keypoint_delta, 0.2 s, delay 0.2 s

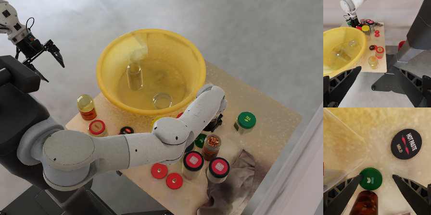R 185 1223 614, -2 100 -6, 85 4 52, 81. L -410 970 755, 54 74 -39, -59 0 -81, 81. Camera 1248, 0 85 52, 100 0 0

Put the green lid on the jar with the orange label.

R494501496496500498504500501 L500500500497500496503500503
